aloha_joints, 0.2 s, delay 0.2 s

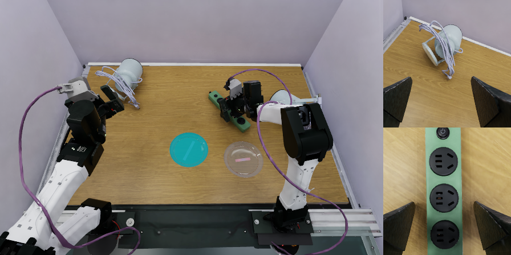R joints 12 115 65 8 -18 -16, 471 -162 24, 63 44 -63, 58 -81 1, 83. L joints -12 51 39 6 -23 -17, 341 298 264, 97 21 -10, 23 -94 26, 83. Camera -140 16 854, 53 -1 -85, -1 -100 1
[-0.208, 0.887, 0.680, 0.101, -0.408, -0.303, 1.00, 0.212, 1.999, 1.136, 0.140, -0.313, -0.278, 1.00]

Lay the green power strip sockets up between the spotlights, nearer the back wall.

[-0.208, 0.887, 0.680, 0.101, -0.408, -0.303, 1.00, 0.212, 1.999, 1.135, 0.140, -0.313, -0.278, 0.52]
